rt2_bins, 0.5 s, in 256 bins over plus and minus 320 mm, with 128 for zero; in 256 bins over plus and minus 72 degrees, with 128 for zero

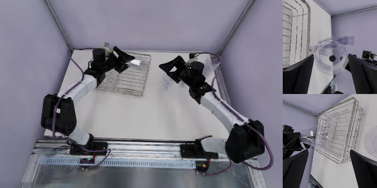R 372 -106 258, 82 52 -24, 11 -56 -82, 89. L 425 89 256, 73 -64 -25, -4 -40 91, 69. Camera -150 14 889, 50 1 -87, 3 -100 1

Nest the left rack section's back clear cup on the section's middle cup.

0 126 136 137 169 138 126 0 120 115 127 106 134 131 112
